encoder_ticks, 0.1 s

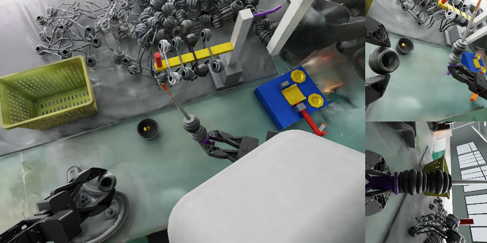R joints 15 -58 44 -116 -33 -17 3, 289 -56 137, 58 78 -26, 77 -62 -16, 23. L joints 69 45 47 -147 6 3 -54, 242 234 240, 33 -63 -70, -93 -10 -35, 49. Camera 152 58 894, 27 -9 -96, -30 -95 0
2224,1387,2545,730,1671,1858,2088,23,2829,2558,2581,378,2112,2081,1431,49

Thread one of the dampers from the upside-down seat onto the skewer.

2275,1365,2547,660,1658,1876,2015,0,2821,2551,2576,340,2077,2074,1465,8
